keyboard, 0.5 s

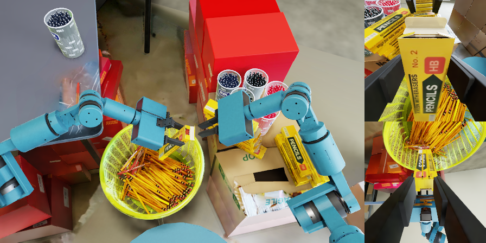R 65 786 411, -75 66 1, -4 -3 -100, 21. L -7 823 412, 81 59 -6, -5 -3 -100, 49. Camera 1507, 0 87 49, 100 0 0

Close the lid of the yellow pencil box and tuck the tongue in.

R> a6 f21 w2 x1 L> x3
